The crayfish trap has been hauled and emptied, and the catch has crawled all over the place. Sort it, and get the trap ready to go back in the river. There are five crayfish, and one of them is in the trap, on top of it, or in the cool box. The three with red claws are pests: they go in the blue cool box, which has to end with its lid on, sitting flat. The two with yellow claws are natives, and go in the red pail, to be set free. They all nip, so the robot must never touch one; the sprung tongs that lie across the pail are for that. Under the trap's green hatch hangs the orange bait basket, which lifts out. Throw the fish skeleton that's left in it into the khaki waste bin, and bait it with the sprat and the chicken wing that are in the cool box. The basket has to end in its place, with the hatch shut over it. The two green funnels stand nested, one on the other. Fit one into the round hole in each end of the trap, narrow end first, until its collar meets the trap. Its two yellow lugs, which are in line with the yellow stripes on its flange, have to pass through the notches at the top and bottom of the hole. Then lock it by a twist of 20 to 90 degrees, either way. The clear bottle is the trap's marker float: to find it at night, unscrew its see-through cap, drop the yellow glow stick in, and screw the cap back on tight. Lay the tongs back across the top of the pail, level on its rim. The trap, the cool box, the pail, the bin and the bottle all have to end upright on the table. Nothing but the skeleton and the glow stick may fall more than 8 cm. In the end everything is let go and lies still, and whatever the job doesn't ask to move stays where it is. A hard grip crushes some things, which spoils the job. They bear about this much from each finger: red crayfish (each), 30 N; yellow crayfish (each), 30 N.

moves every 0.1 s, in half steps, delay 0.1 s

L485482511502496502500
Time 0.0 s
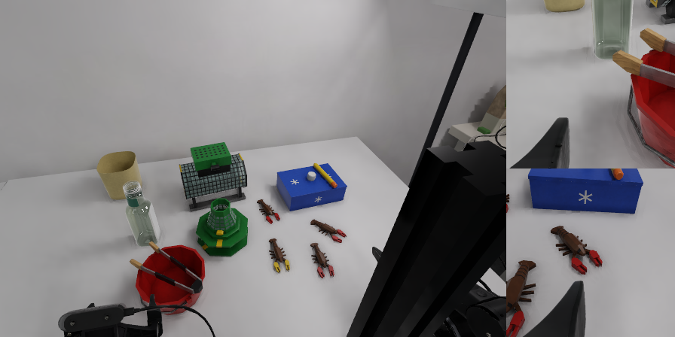C537 R579632353479536591596490527100 L435634318477537590597509521100

L472464525503490507500
L463448537505490507500
L461436547508490510500
L462440551508492510500
L466448554508494508500
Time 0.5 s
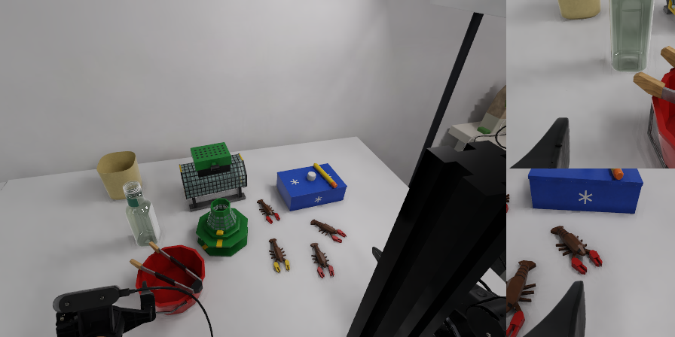C537 R579632353479536591596490527100 L430629323471538588596513526100

L470454561508498508500
L472456570511502506500
L475462597511508506500
L474468619514512503500
L484490638515520495500
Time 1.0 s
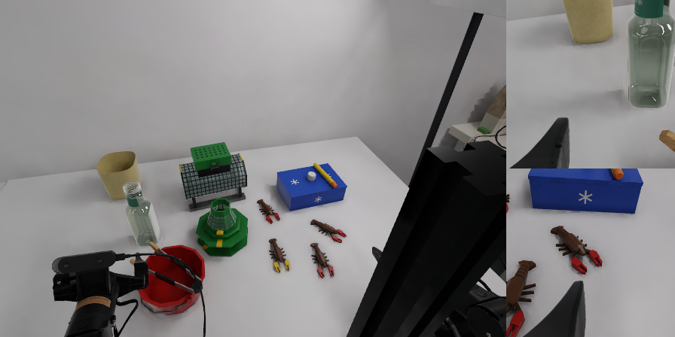C537 R579632353479536591596490527100 L424623337469535588595516527100

L494510646517526489500
L504528628518528483500
L509536607517526479500
L512530574515520481500
L511524554512514484500
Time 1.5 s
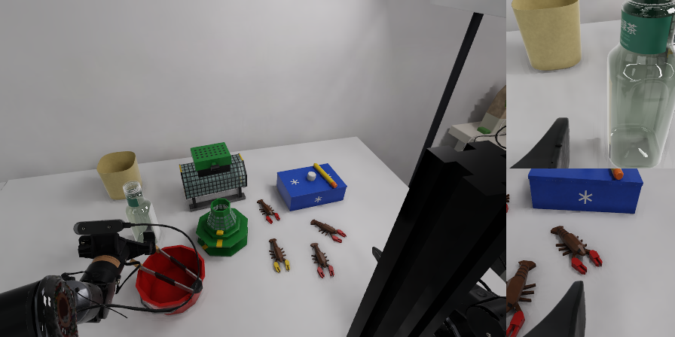C537 R579632353479536591596490527100 L423630362487532594599506512100

L506510530508508492500
L500500516507504495500
L500492510
L498492508
L498492508
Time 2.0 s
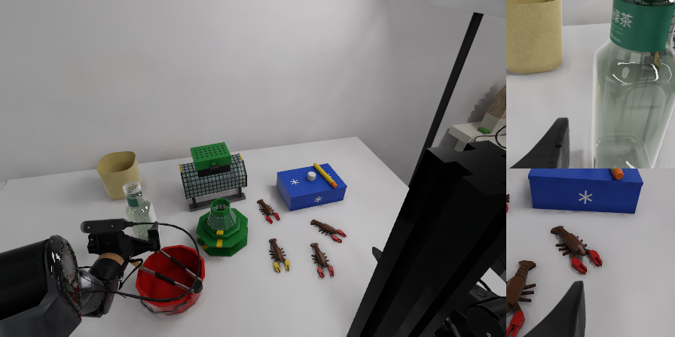C537 R579632353479536591596490527100 L424633366493530595600500508100

L499494506
L499494504
L500496502
hold
hold
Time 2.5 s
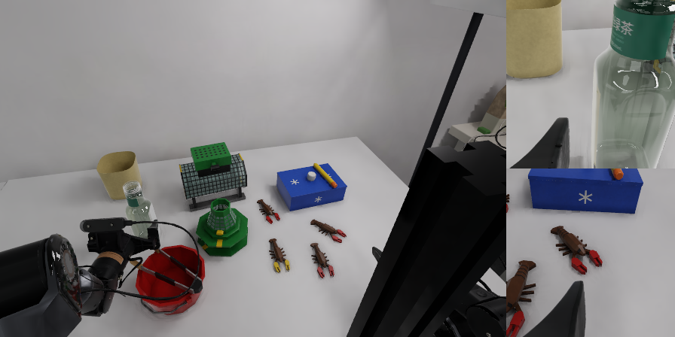C537 R579632353479536591596490527100 L424633367493528596600500507100

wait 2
L496506528
L492512554
L491516570
L491516570500496500500
L493516560
L495518550
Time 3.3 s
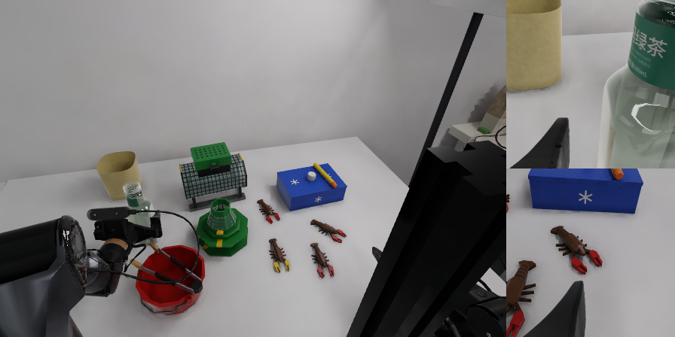C537 R579632353479536591596490527100 L422635378493527596600499507100

L497514530
L499510514
L502508502
L502506500
L502506498496500501460
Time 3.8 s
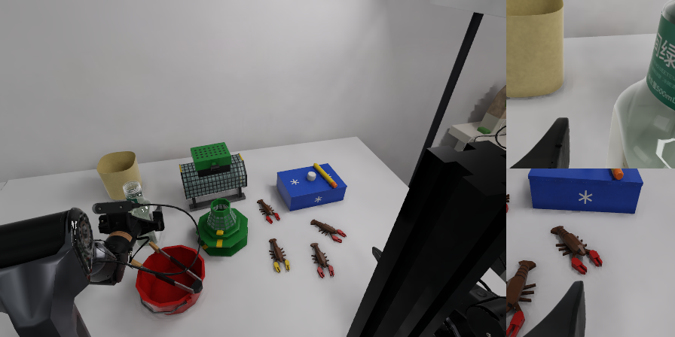C537 R579632353479536591596490527100 L421636383492527596600499508100

L502506498496500501460
L500504498498500502460
L500500500500500502460
L500498500500500500460
L500500500500500500460
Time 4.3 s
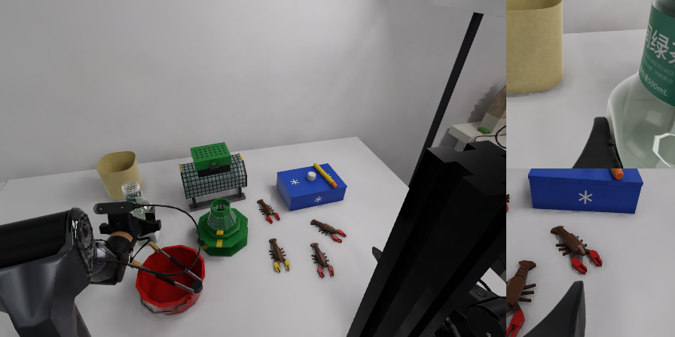C537 R579632353479536591596490527100 L422637383492528596600500508060

L500500500500500500460
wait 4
R487474501494496507500 L500472500
R475446503489492512500 L500446500
R459418507484490517495 L516416500503504507490
R454404512484488519495 L534400501508508512490
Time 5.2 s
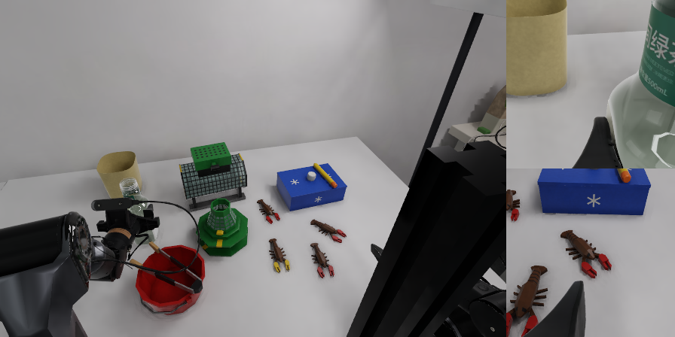C537 R576628353475539589596495529099 L421633383491529595600500510060

R443398518479488522493 L570416497512516529490
R432394522474486525500 L595436494515520542490
R431406524474488523500 L603454486517520555490
R436422523477488520500 L598466475518516557490
R431430526476488517495 L583468465518510559490
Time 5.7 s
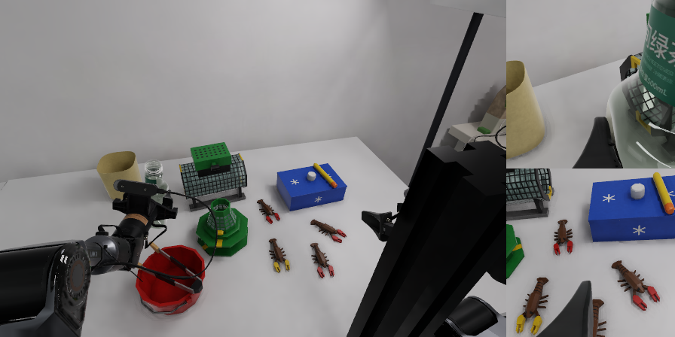C537 R565607356462546580592513537092 L438619383498521598597524497060

R422428530474488517495 L575470459518508559490
R398420535469486518493 L557476457514504556490
R380416541465486521495 L544480459511500552490
R364424542463486518494 L528486465509498541490
R354434539462486516500 L516488473508498530490
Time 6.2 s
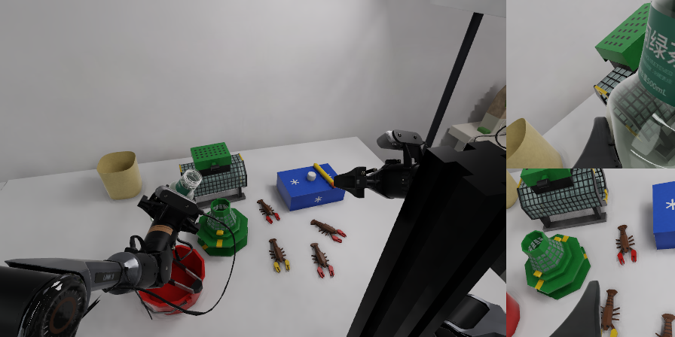C537 R545591363448555565585534540082 L453616376499513599580560493060

R344452529460486514494 L504492482506498518490
R339464524461486512495 L500492490504498509490
R336482511461486508493 L497492493
R334494502462488506495 L497492493
R337506488462488504494 L497492495
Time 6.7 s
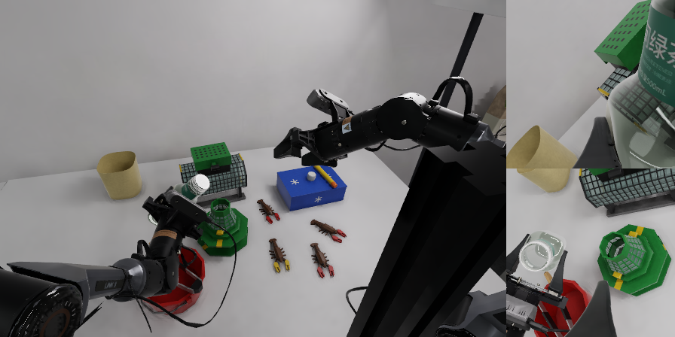C537 R513584369438565543578551537072 L454615374497511599573568495060

R340518481463490502500 L499494496
R364524474469490501500 L499494496
R384528470473492500500 L499496496
R418522474482494500500
R439516478486496499500
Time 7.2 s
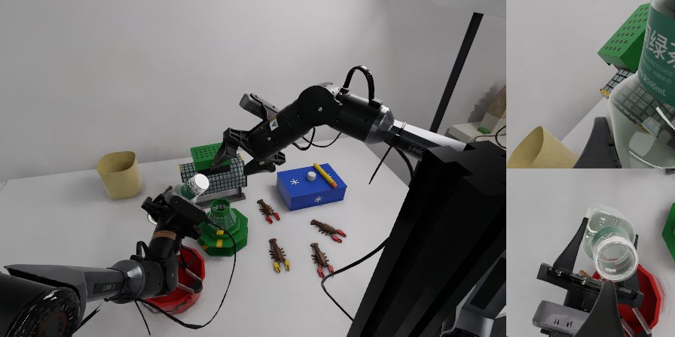C537 R484588366435572524576559529068 L454614373497510599573568496060

R466508486492498500500
R481502492
R491498496
R493496496
R495498497
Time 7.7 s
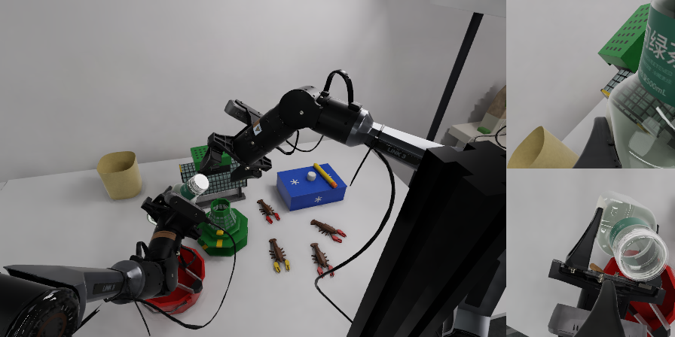C537 R479590364435573520576560527068 L454614373497510599573568496060

R495498497
R494500499
hold
hold
hold
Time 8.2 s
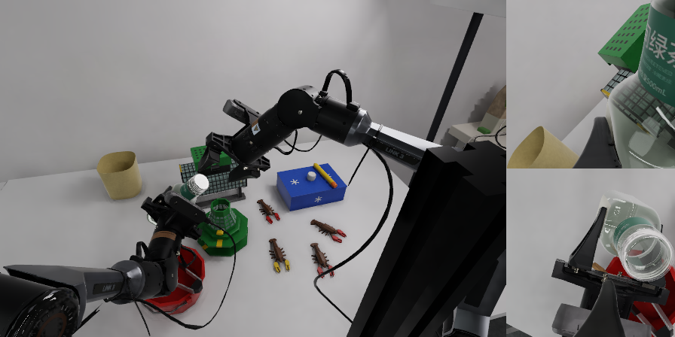C537 R478590363435573520575560527068 L454614373497510599573568496060

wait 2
R483516504
R465530509
R456540513
R455538517499500504500
R461530518
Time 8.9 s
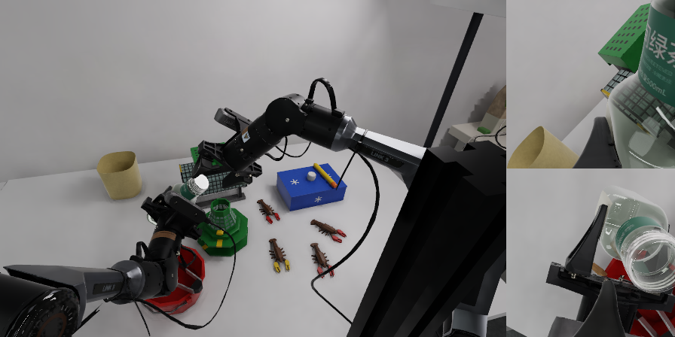C537 R474595364436574518576559527068 L454614373497510599573568496060

R464524517
R477512511
R486500507
R493492505
R495492505
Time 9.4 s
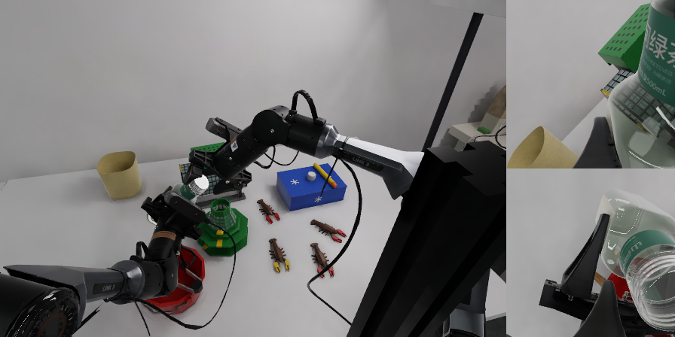C537 R469600366435574517576560526068 L454614373497510599573568496060

R495494505503500503460
R495494505503500503460
R497496503503500503460
R499498504502500500460
R499498504502500500460
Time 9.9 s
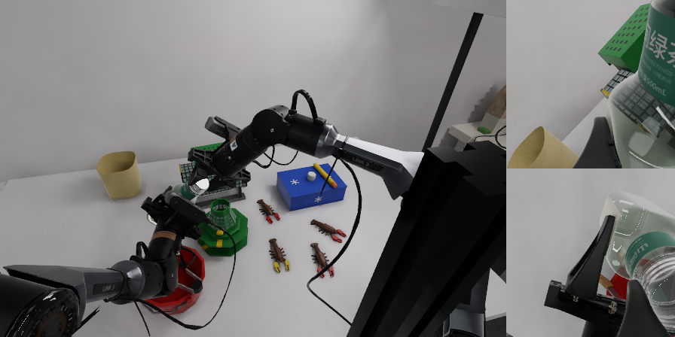C537 R468600366434573518575561526040 L454614373496510599573568496060

R499498504502500500460
R500498502535468491490
R500498502565434482490
R500498502590408475490
R502498502601396471490
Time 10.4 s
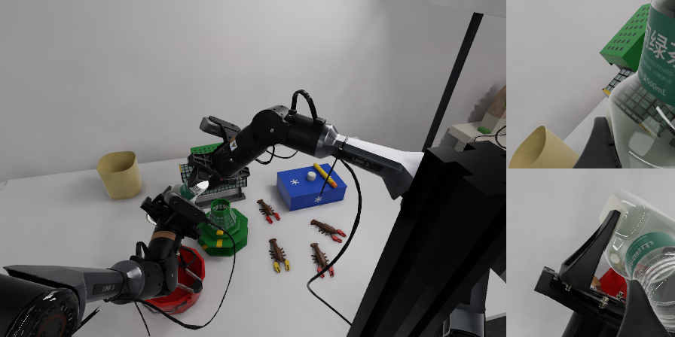C537 R468600366434573518570550551040 L454614373496509599573568496060

R502498502603396471490
R504498501601396471490
R504498501601398471490
R504498501599398471490
R504498499566432480490
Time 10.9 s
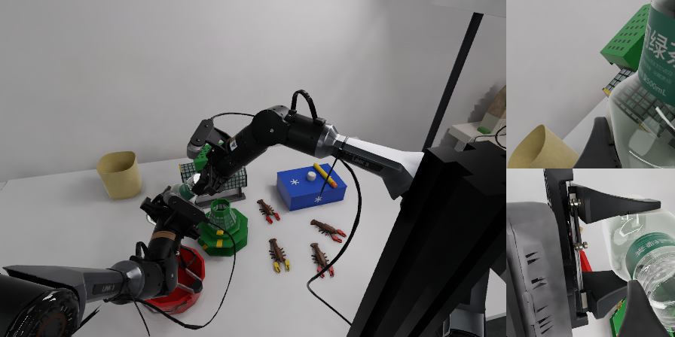C537 R468599366434573519511485598040 L454614373496510599574567497060

R502498498535464489490
R502500498511488496490 L504498501
L506498501
L506498501
L506496501
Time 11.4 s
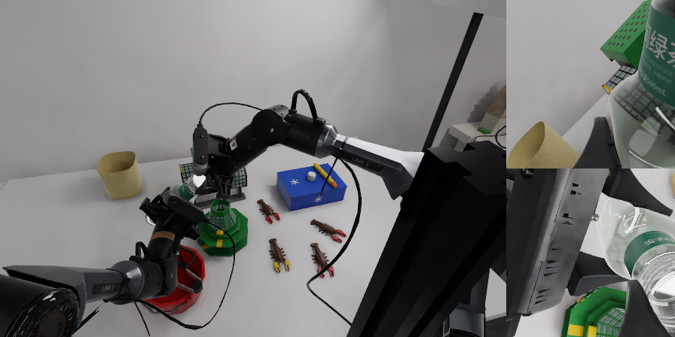C537 R468599367434572519487464592040 L453615373495510599574567497060

L506498501
L504498501
L504498501
L504498501
L504498501
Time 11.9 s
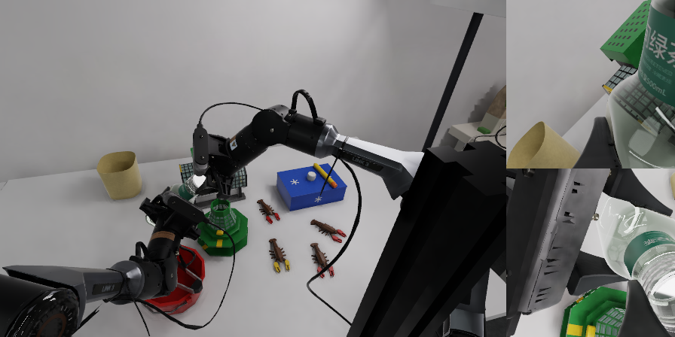C537 R468599367434572519487463592040 L453615373495510599574567497060

L504498501
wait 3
R517484496
R533468491
R552466479495506497490
R568466472489512494490 L492504500
R577518458479518483490 L487506501
R583572449470524471490 L487506501499496496490
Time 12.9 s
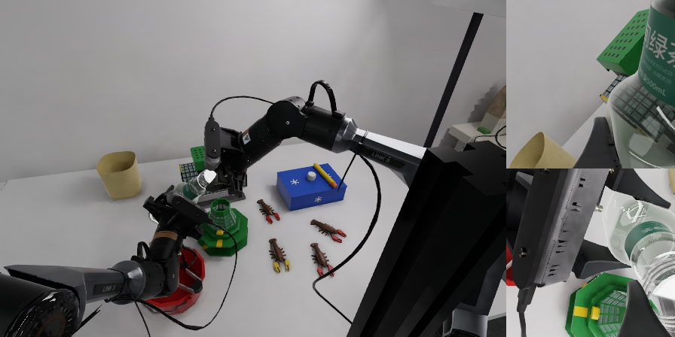C537 R475594364435574520489466593040 L455614373498509600572569495060

R584618445468516458490 L490506500
R582636442467508454490 L492504500
R587632439470502452490 L494502501
R592626436470500452490 L494502499
R591620430470504452490
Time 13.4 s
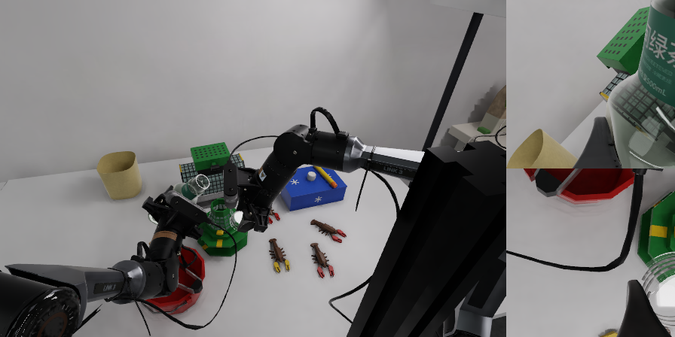C537 R492618353460591507489488599040 L455614373497509600573568496060

R588618427470508450490
R550618431480524453490
R513622439490536453490
R491622455501538459490
R485616468507536469490
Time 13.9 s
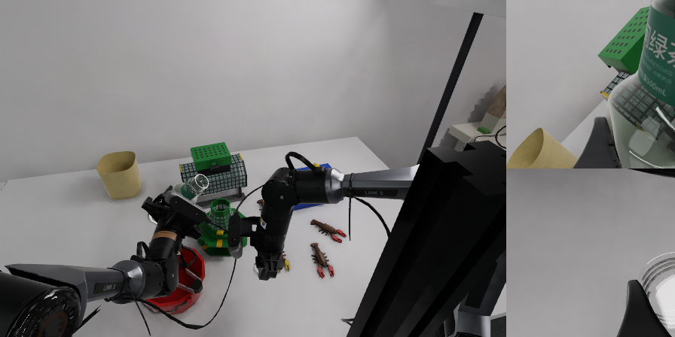C537 R503642339490599496499504600040 L454614373497509600574568496060

R487592487508524483490
R493574496506514493490
R500556502503506497490
R503548503
R506532501
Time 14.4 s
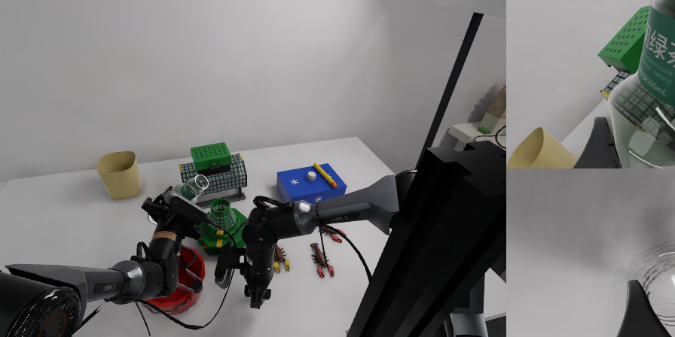C537 R500658336499600501511500599040 L454614373497509600574568496060

R506520499
R508512500
R508508500
R508508500499502496516
R508508500499502496516
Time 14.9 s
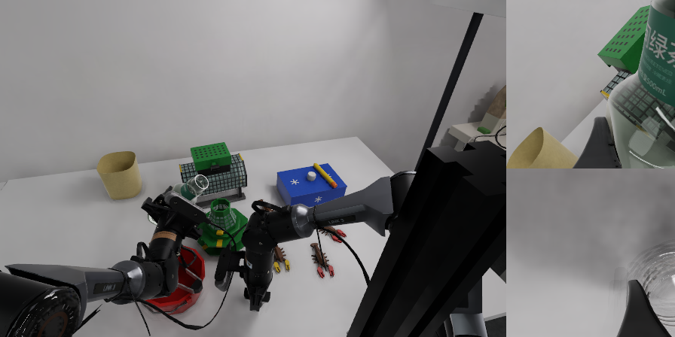C537 R500660336498600501511499599041 L454614373497509600574568496060

R508508500499502496514
R506506499
R504502501
R504502501
hold
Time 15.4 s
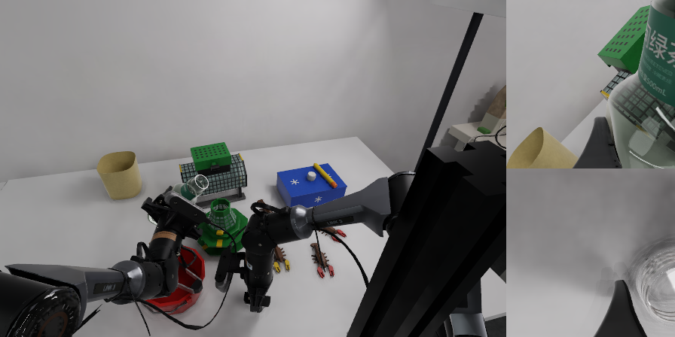C537 R501661336500600501512499599055 L454614373497509600574568496060

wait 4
R502468500
R502438498
R501418533501510506500
R497408567503520513500
R504428611505534522500
R513448638505544524500
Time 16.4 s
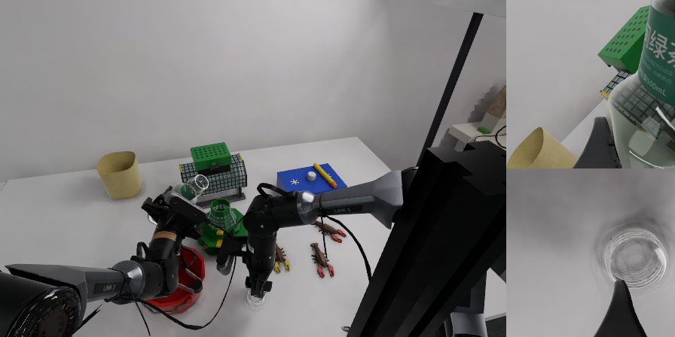C537 R502652343499600501519499598055 L454614373497509600574568496060

R524460651507548526494
R527460654510548529494
R536458653514546530494
R542454651516544530500
R554450647518542529500
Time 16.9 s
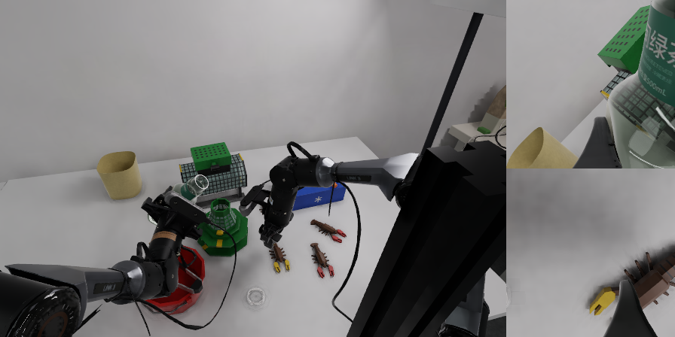C537 R512648372489599508551499586048 L454614373497509600574568496060

R562448645519542527500
R574446639521542525500
R581444635521540523500
R591442627524540522494
R596440622526540520494
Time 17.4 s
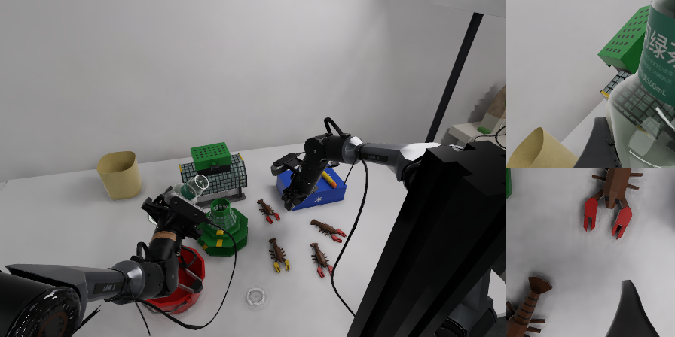C537 R529643399482596522575499566046 L454614373497509600574568496060

R602440613527538518495
R608438606527538518500
R597438589525532516500
R586442574524528513500
R561448557520520511500
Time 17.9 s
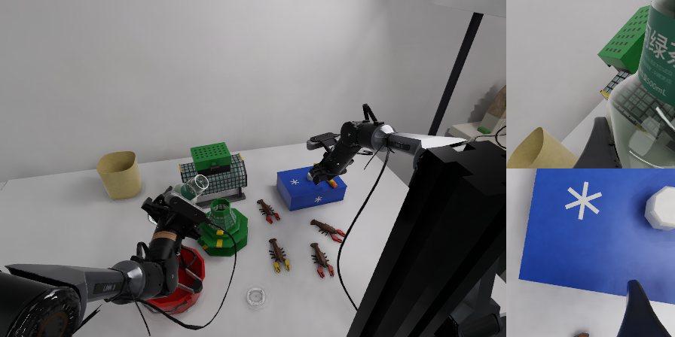C537 R552638418483591537590499543040 L454614373497509600574568496060

R543452544519514508500
R520458531515508505500
R505464522513504505500
R497466516511500505500
R497466516511500505500
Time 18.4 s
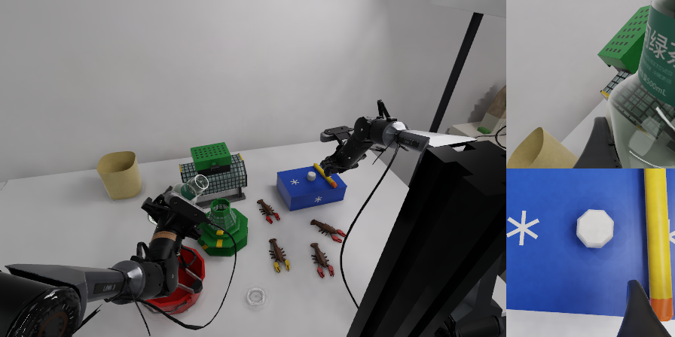C537 R559635423485589542593499536040 L454614373497509600574568496060

R497468514511500505500
R497468514511500505500
R495472511509500504500
R496482507506500501500
R499492504
hold
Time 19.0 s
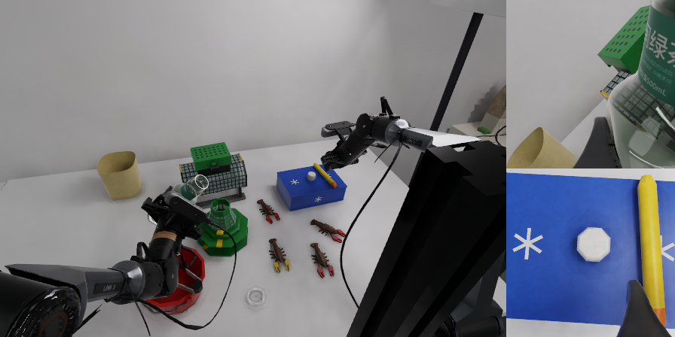C537 R559631425483587546593499536040 L454614373497509600574568496060

hold
hold
R494522517
R491544533
R487562542
R486574538
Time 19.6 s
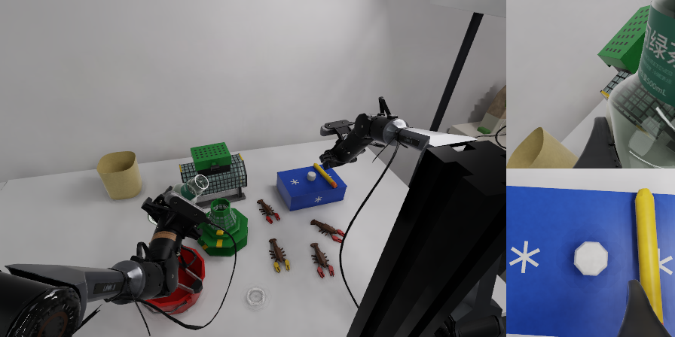C537 R558633429483586548594499535040 L454614373497509600574568496060

R487570532
R488562526
R490544516
R492528507
R494518501
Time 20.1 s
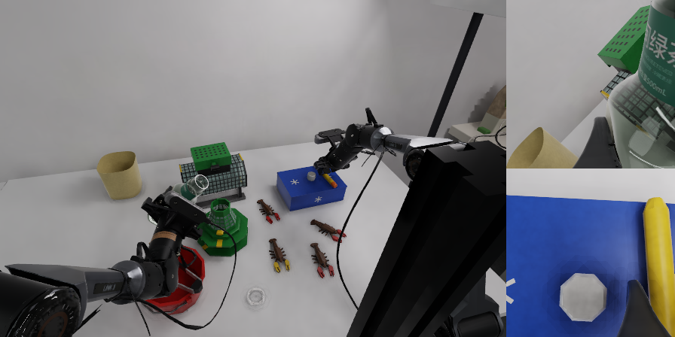C537 R557643434484586548594498535040 L454614373497509600574568496060

R492514498
R493516496498498502494
R495516497498498502494
R497516497498498500488
R499514496496498499488
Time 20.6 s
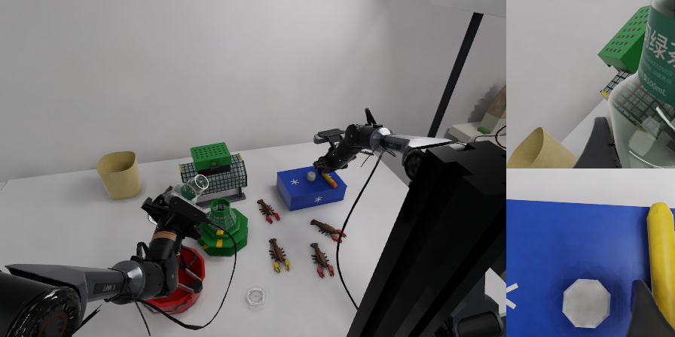C537 R557643435483586548593499536033 L454614373497509600574568496060

R499510496496500499488
R501506496498500500488
R501504496498500500488
R501502496498500500491
R501502496498500500492
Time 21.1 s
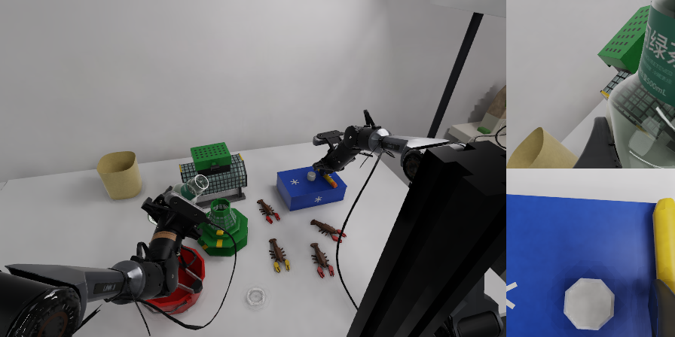C537 R556644435483586547593499536015 L454614373497509600574568496060

R501502496500500500495
R501502496500500500495
R501502496500500500504
hold
hold
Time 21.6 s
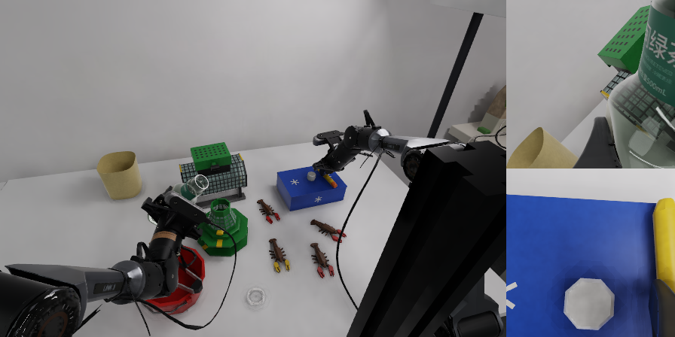C537 R556644435483586548593499536014 L454614373497509600574568496060

hold
hold
hold
hold
R500472498 L511490498502504490490
R500442498 L522482495504510480490
